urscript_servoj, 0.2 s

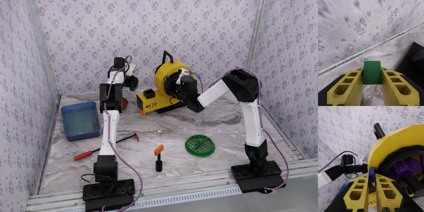R joints 39 108 57 52 22 31, 453 -11 223, 95 31 -1, 26 -82 -52, 8. L joints -10 156 145 -30 20 12, 673 150 91, 65 -43 -63, -51 -86 6, 30. Camera -735 226 941, 80 -13 -58, -16 -99 0
servoj([0.6852, 1.8931, 0.9881, 0.9002, 0.3791, 0.5459]) # right
rq_move(233) # right
servoj([-0.1766, 2.7258, 2.5246, -0.5284, 0.3405, 0.2086]) # left
rq_move(173) # left

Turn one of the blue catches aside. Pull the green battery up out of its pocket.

servoj([0.6810, 1.8902, 0.9830, 0.9029, 0.3581, 0.7977]) # right
rq_move(255) # right
servoj([-0.1819, 2.7614, 2.4745, -0.3481, 0.2846, 0.1673]) # left
rq_move(255) # left
